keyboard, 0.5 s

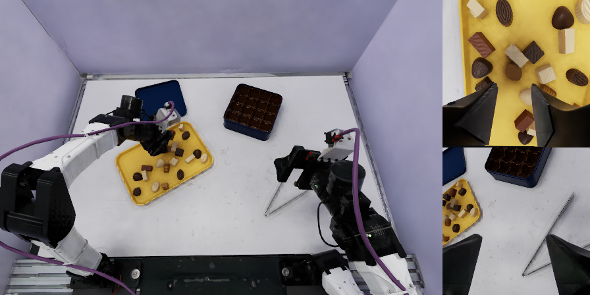R 182 587 239, -21 46 86, 93 36 4, 86. L -213 737 372, 47 82 31, 57 -2 -82, 43. Camera 803, -1 90 44, 100 1 0

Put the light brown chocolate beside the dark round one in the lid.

L> f1 x1
